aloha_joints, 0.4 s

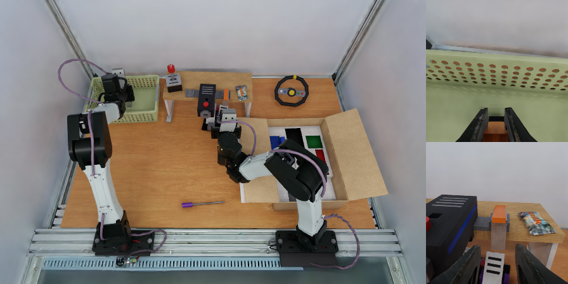R joints 49 112 49 65 49 -3, 407 -38 185, 100 -1 2, -2 -100 2, 30. L joints 7 127 84 13 -1 0, 605 387 96, 86 13 -50, 14 -99 -1, 16. Camera -167 3 961, 50 0 -86, 0 -100 0
[0.130, 2.210, 1.467, 0.222, -0.017, -0.002, 0.17, 0.850, 1.959, 0.857, 1.137, 0.862, -0.046, 0.33]

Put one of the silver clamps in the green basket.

[0.130, 2.188, 1.464, 0.187, -0.001, 0.002, 0.01, 0.850, 1.959, 0.857, 1.137, 0.862, -0.046, 0.32]
